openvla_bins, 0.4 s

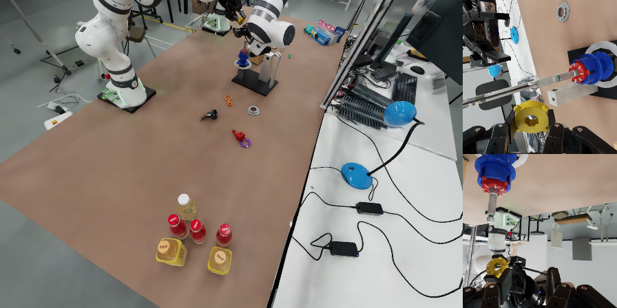R 41 -628 959, -50 -52 69, -85 43 -30, 54. L 56 -730 1031, 67 72 18, -37 11 92, 40. Camera 767, 6 -56 -83

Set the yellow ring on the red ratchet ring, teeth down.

111 158 114 113 153 104 153 132 136 128 165 120 143 0
